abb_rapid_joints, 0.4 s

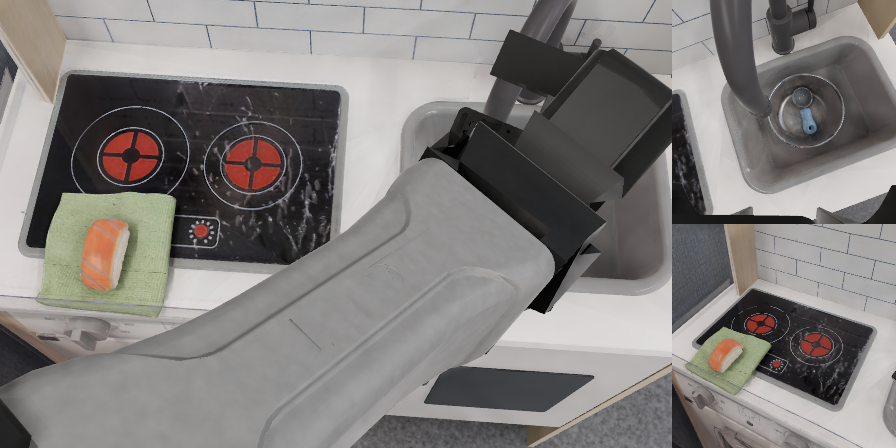R joints -41 96 64 -29 -14 -16, 296 -216 153, 51 -12 -85, -34 -94 -7, 55. Camera 84 -128 675, 40 3 -91, 7 -100 0
MoveAbsJ [-40.6,95.8,63.9,-29.4,-13.7,-15.8], vmax, fine, tool0;
g_MoveTo 55.4;

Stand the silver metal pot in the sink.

MoveAbsJ [-35.8,90.4,59.7,-27.0,-8.8,-11.0], vmax, fine, tool0;
g_MoveTo 55.9;
